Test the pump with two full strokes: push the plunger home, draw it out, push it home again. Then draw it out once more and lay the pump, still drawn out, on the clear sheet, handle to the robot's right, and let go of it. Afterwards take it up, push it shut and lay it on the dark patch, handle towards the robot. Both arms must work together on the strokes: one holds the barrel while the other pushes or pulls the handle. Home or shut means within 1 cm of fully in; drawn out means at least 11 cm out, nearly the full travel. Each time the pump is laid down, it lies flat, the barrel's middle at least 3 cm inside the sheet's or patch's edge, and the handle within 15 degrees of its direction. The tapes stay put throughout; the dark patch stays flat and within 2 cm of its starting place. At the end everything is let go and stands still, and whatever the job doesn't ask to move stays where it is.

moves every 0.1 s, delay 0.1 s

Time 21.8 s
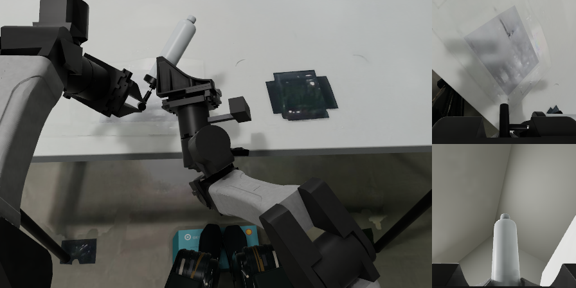C556 R478620379486457589521587545034 L470630360518585549547449572012

R494504499499498497490 L493506491497496501490
R494503498500499497490 L487512481498496501490
R495501498 L482518472498496501490
R498496496 L482518464
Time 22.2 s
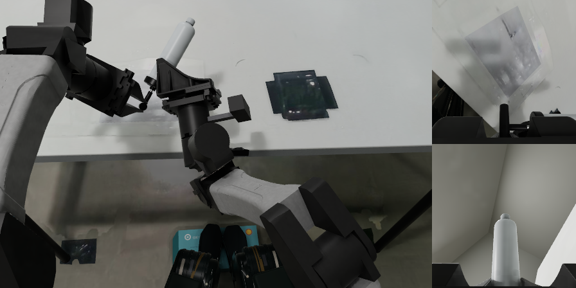C556 R477622380484460590522588543034 L468632359517586548545450574012

R500493496 L482516464
R504493498503502502490 L482517464
R507493500502502502490 L488512473
R508493501502502503490 L491511474499504501490
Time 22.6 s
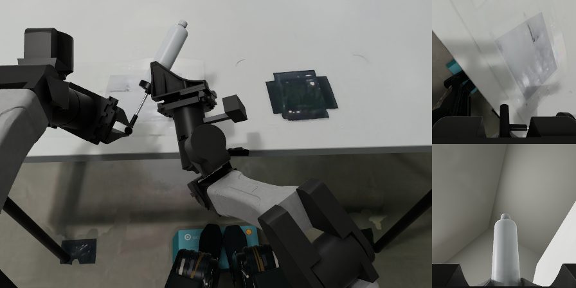C556 R475623378481460590523587543034 L462638350514586549542450576012

R508493501502502503490 L492511474499504500490
R507493501502502503490 L490512471498504501490
R507494501501502503490 L493509476497504501490
R506494501501501503490 L495507479497504500490
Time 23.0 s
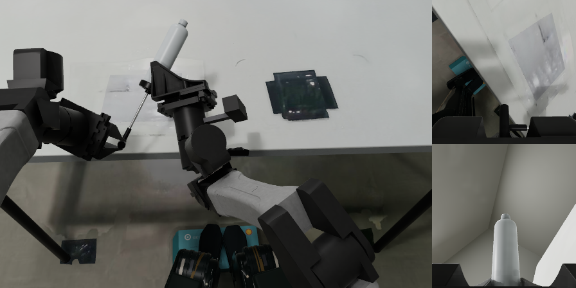C556 R475622378481460590524587544034 L459641345514585550542449575012

R505495501501501503490 L495508479497503500490
R505496501 L494509477497503500490
R504496501 L494509478497503500490
R503497501 L495508479496502500490
